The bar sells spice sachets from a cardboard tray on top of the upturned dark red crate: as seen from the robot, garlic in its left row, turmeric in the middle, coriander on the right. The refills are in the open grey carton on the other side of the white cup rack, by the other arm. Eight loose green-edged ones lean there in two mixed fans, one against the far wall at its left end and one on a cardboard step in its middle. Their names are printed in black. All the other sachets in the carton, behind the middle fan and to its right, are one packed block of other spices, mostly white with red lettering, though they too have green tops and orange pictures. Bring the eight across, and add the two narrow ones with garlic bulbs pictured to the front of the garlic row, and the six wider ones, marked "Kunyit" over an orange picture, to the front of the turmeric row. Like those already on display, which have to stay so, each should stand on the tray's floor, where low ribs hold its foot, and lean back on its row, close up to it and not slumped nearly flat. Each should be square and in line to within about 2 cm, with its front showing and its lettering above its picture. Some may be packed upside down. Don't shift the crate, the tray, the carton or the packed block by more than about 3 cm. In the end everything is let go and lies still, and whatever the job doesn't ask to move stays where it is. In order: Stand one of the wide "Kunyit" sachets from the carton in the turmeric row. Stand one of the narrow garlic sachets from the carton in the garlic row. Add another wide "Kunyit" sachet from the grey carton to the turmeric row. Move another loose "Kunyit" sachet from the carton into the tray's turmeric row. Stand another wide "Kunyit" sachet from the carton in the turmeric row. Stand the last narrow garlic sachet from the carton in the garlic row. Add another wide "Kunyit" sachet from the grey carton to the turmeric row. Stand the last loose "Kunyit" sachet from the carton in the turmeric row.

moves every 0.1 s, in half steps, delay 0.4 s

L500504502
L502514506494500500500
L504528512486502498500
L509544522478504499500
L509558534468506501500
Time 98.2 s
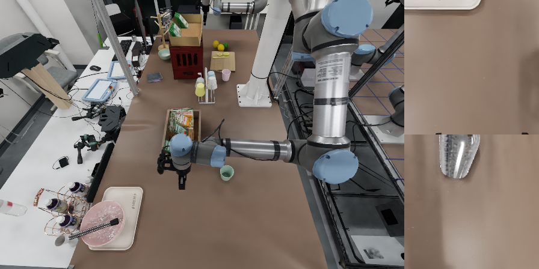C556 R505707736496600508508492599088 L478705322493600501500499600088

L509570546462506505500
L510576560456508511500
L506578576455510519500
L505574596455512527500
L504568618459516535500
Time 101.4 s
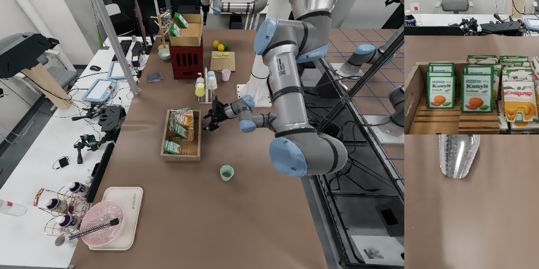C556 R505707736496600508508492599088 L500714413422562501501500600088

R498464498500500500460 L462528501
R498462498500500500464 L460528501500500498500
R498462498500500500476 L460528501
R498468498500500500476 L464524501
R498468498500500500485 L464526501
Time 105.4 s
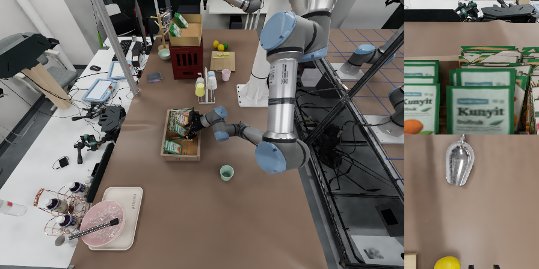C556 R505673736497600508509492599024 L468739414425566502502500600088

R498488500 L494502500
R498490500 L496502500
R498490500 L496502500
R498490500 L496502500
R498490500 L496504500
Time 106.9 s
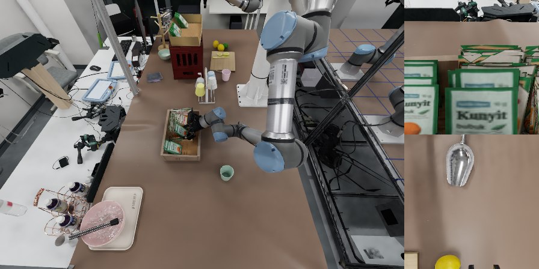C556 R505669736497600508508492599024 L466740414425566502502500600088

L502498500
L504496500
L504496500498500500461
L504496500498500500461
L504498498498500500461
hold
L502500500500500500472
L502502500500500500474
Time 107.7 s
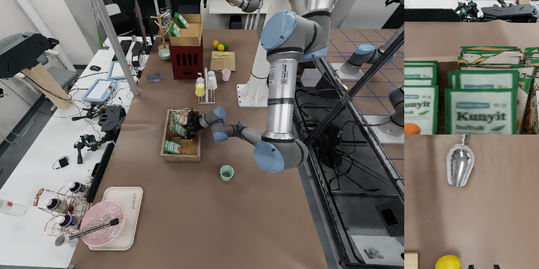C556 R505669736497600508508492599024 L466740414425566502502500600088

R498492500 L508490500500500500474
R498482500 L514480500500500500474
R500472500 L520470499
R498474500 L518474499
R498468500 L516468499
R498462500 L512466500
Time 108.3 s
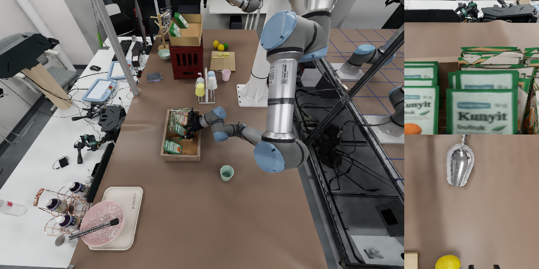C556 R505669736497600508508492599024 L466739414425566502502500600075

R498456500 L510460500
R500452500 L508456498
R500454500 L506456498
R500452500 L504454498
R498452500 L504454498
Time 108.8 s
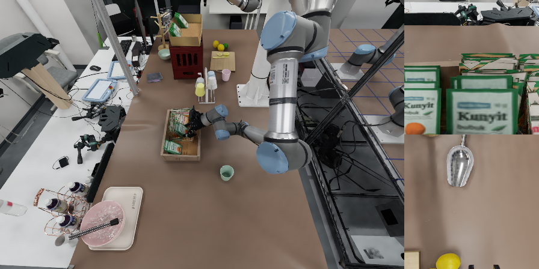C556 R505664736497600508509492599024 L469734414425566502502500600075

R498450500 L504452498
R498450500 L506452498
R498452500 L506454498
R500464498 L504466498
R500476498 L504478500
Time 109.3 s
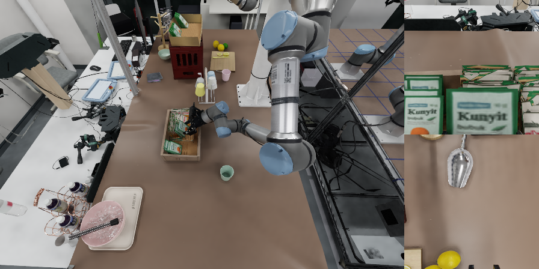C556 R506658736497600508509492599024 L469728414425566502502500600075

R500486498 L502488500
R500492500 L502494500
R498494500
R498496500
R498496500
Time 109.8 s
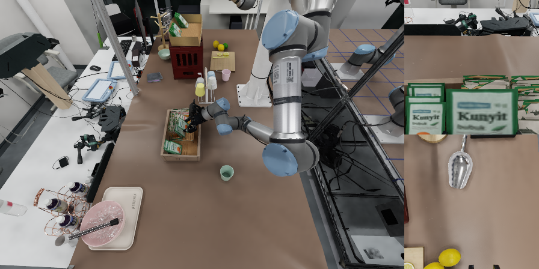C556 R505652736497600508509492599024 L470722414425566502502500600075

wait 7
L496498514500502500490
L486488554500506504490
L474470615500512510490
L460444687503518518490
L454414756503524524490
L465422719503520522490
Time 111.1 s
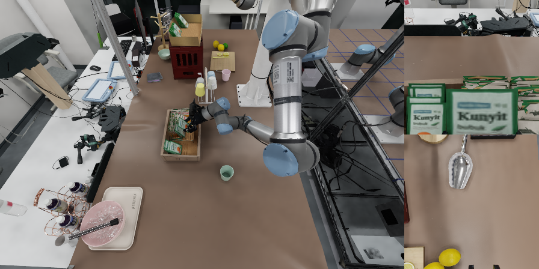C556 R505652736497600508508492599024 L470722414425566502502500600075

L468394759503522526490
L480416693503516520490
L486382739505518524490
L492406682503512518490
L499366730505516524490
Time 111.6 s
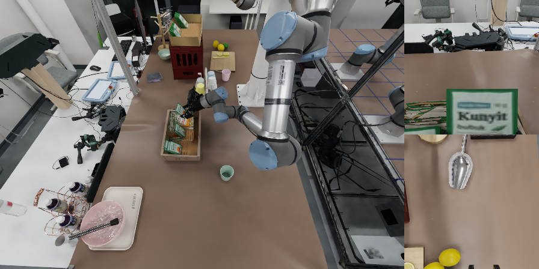C556 R505652736497600508508492599024 L464712444419558510512500599075

L504392676505512518490
L513350718505514524490
L513380666505510518490
L522340699505512524490
L533308713507512526490
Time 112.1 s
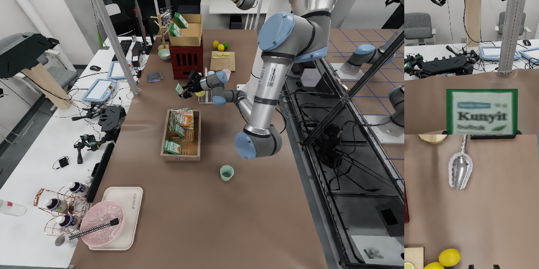C556 R505652736497600508508492599024 L462698473415550517520500598075

L529340671505508522490
L538320673507508522490
L539320655507506520490
L540328639507506520490
L533358607505504516490
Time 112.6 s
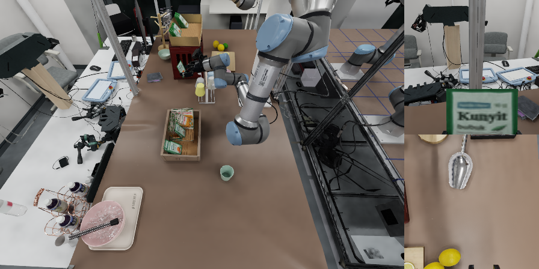C556 R505652736497600508508492599024 L465674506411538524526500596075

L524400571504502510490
L515440542502502506490
L509468522
L506484512
L504492506
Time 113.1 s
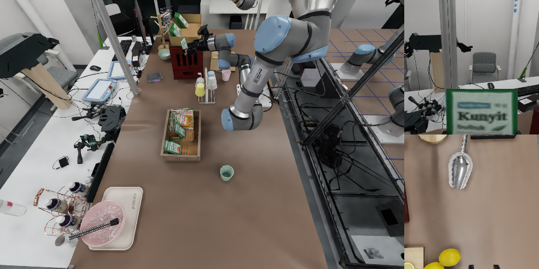C556 R505652736497600508508492599024 L470650526408528528529500596075

L502494504
L502496502
L502496502
hold
hold
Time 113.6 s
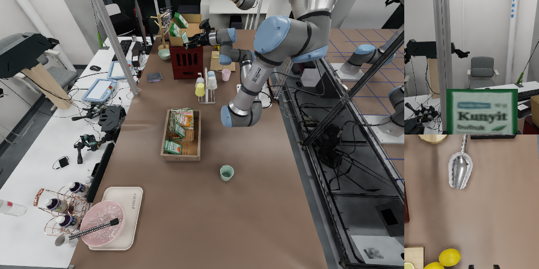C556 R505652736497600508508492599024 L471646529408527529530500595075

hold
R498500498
R492498494500502500500
R482496489500506500500
R467494479500510500500
R453492469498514500500
R439492458498518500500
R426490446498524500500
R414488433498528500500
R403486419498532500500
R393484405498536500500
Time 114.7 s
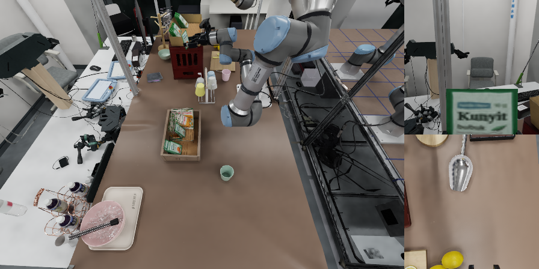C556 R502651734497600508512492599024 L471646529408527529530500595075

R386484392496538500500
R380484376496542500500
R375484360496546500500
R375486344496548498500
R374486328496550498500
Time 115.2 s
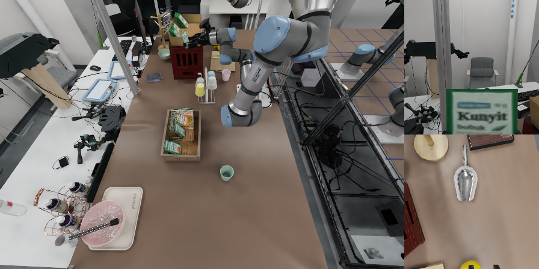C556 R487649722498600508528493596024 L471646529408527529530500595075

R376486312496552498500
R381488296496554496500
R387488279496556496500
R396488265496558496500
R406488253498558494500
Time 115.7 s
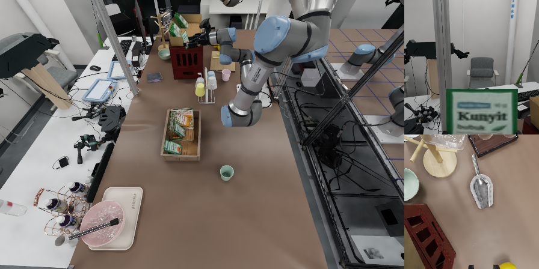C556 R469647700500600506551495586024 L471646529408527529530500595075

R432492308498546496500
R442490300498546494500
R451490289498546494500
R456488263498552494500
R464486241498556492500
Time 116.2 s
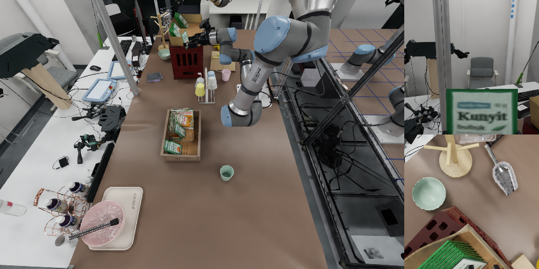C556 R454645670503600504571495570024 L471646529408527529530500595075

R475490297498544494500
R485488288498544492500
R497486282500546492500
R506482262500550490500
R518478245500552490500
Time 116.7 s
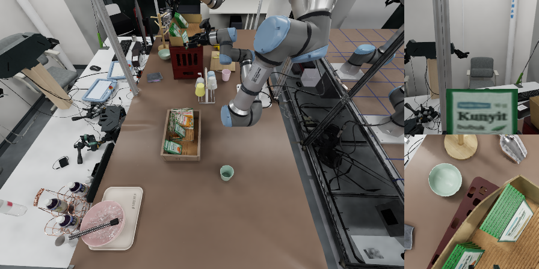C556 R446643637507600501587493549024 L471646529408527529530500595075

R530474241500554488500
R528480301500540492500
R536478305502540490500
R544476309502540490500
R554472300502542490500
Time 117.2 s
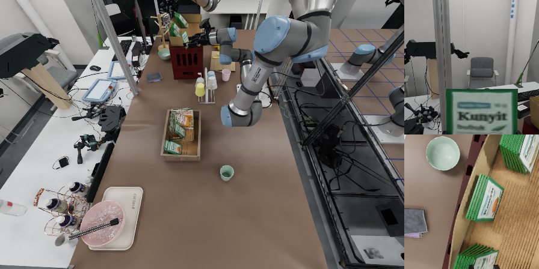C556 R445641603511599499596490526024 L471646529408527529530500595075

R562468296502544488500
R568466300504542488500
R572464312504540488500
R572464326504538488500
R571464344504534490500
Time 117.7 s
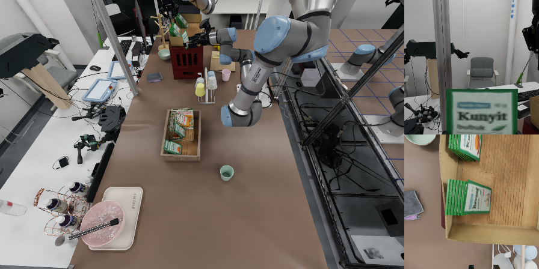C556 R451638572516599496599485504024 L471646529408527529530500595075

R568468362504530490500
R560470382502526492500
R553474402502522492500
R542478425502518494500
R530484445502512496500
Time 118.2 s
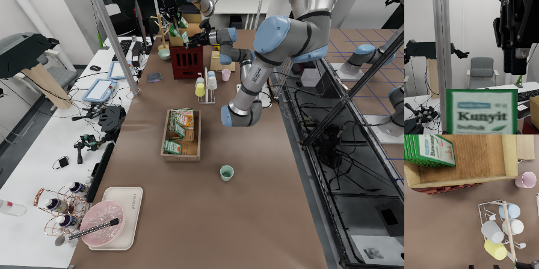C556 R462632543521598494596478482024 L471646529408527529530500595075

R519490465502508498500
R511494480
R506498488
R504498494
R502500496
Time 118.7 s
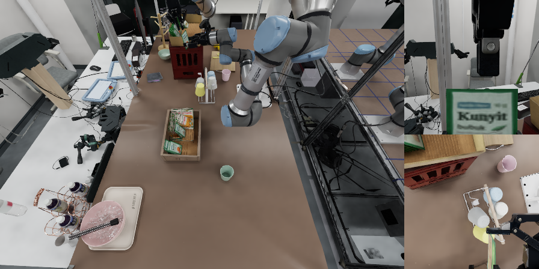C556 R469629531523597493593476473024 L471646529408527529530500595075

R504510496
R506520496
R508528496
R508534498
R508534498
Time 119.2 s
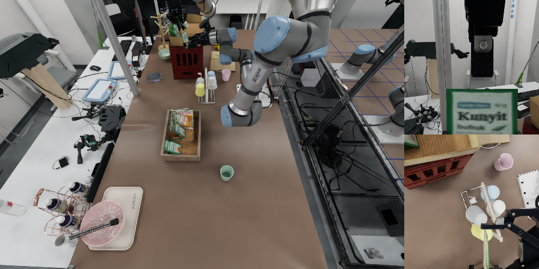C556 R470629529523597493593476471024 L471646529408527529530500595075

R508532498
R506524500
R504516500
R502510500500500500475
R500506500500500500475
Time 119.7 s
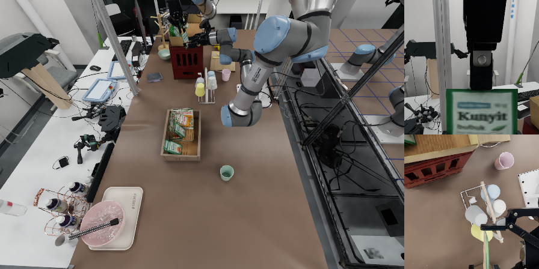C556 R471632529523597493593476471024 L471646529408527529530500595075

R500504500500500500475
hold
R500504500500500500488
hold
L500500500500500500514
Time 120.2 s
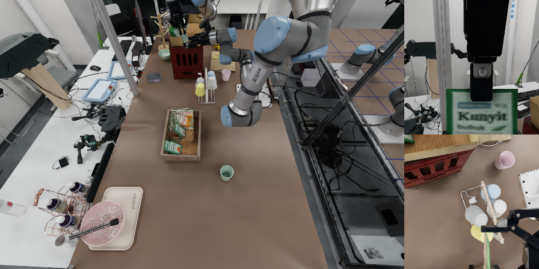C556 R471634529523597493593476471018 L471646529408527529530500595075

L500500500500500500514
L500500500500500500514
L500500500500500500514
R496490502 L502492500500500500512
R494476502 L506484498
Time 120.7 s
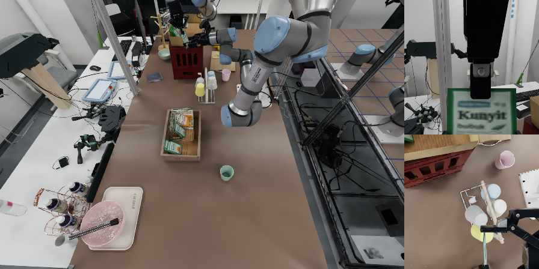C556 R471635529523597493593476472002 L471646529408527529530500595075

R492464502 L508478498
R490454502 L510472498
R490450502 L512470498
R492460502 L510476500
R494470500 L508484500
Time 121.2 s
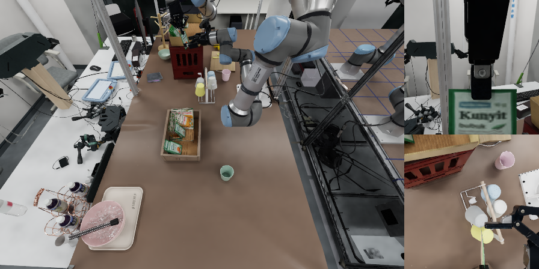C556 R471634529523597493593476471001 L471645528408527528530500595089

R496482500 L504490500
R498488500 L502494500
R498492500
R498494500
R498494500
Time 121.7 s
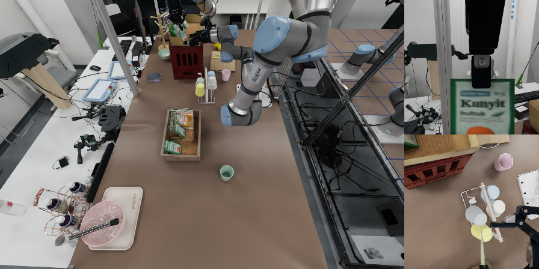C556 R470629529523597493593476471001 L473642528408527528530500596089

R500494498
R500494498
R500496498
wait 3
R494500508
R481504535500496500499
R460514575502492500499
R438524626504486498499
R420532679506482498499
R407536727506478496499
R426530688506482496499
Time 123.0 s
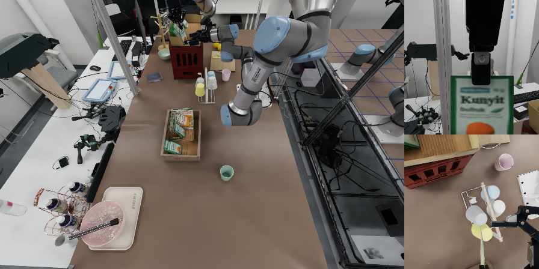C556 R468628531523597493593476472001 L473641528408527529530500595089

R427530716504480494499
R434528738502478492499
R448522696502482494499
R453520724500482492499
R462516739500480490499
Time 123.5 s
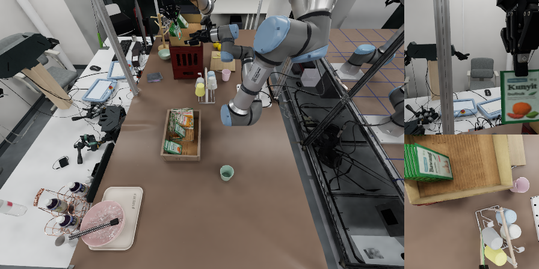C556 R458632555525597498595475480001 L473641528408527529530500595089

R470514759498478490499
R481510707498484492499
R490508702496484490499
R498506684494486490499
R503504668494486492499
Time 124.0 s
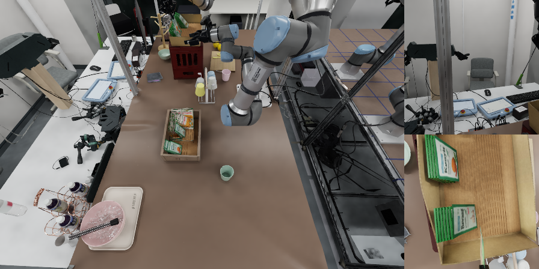C556 R449635588529596501595472490001 L473641528408527529530500595089

R504504636494490492499
R505504592496494496499
R504504556
R503502530
R503502516
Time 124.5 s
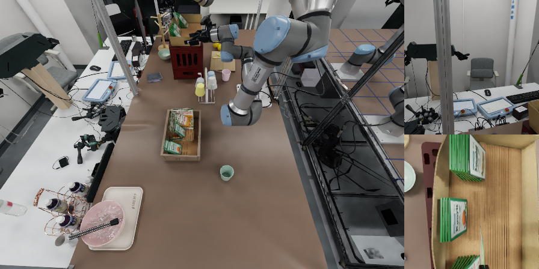C556 R447636620533594501594467500001 L473641528408527529530500595089

R502500510
R502502506
R502502504
R502502504
hold
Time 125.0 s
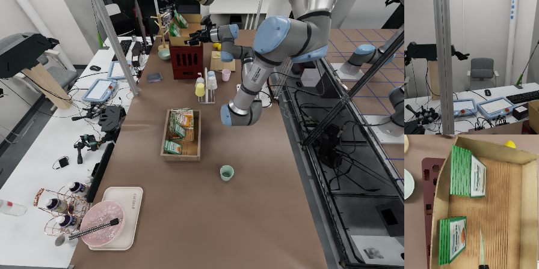C556 R448636626534594500594466501001 L473641528408527529530500595089

hold
L500512494
L495544476500498496500
L490592446500496492500
L487646406498494486500
L484698360497492480500
L488666380497494484500
L491694342497492480500
L496714300495488476500
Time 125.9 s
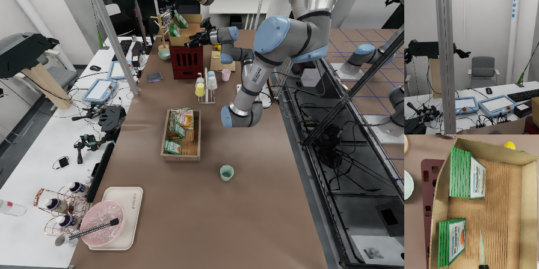C556 R448636627534594500594466501001 L472646525408528528529500596089

L499674332497490480500
L503694286495486478500
L505640336497490484500
L513658287497486480500
L513616336497490484500
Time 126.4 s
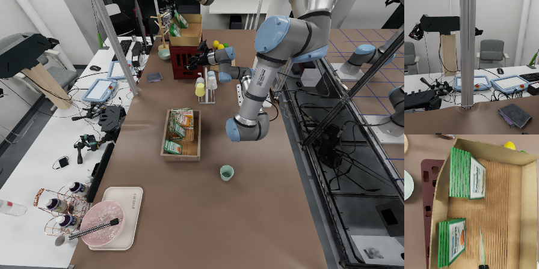C556 R448636627534594500594466501001 L470674504410538523525499597089

L523634285497486480500
L534640243495482476500
L529612285497486480500
L538610257495482480500
L546596252497482480500
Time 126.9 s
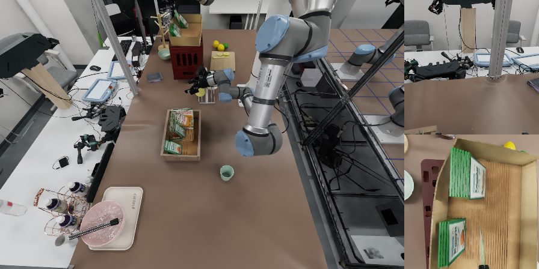C556 R448636627534594500594466501001 L471699475413547517519499598089

L538572305497486484500
L542562307498484486500
L541546329498486488500
L534534361498488490500
L525522401498492492500
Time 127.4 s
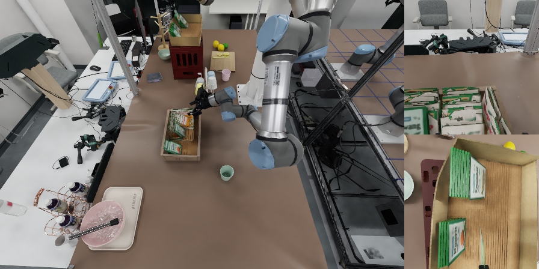C556 R448636627534594500594466501001 L476716440418556509510499599089

L516514441500496494500
L509508470
L504504486
L502502494
hold
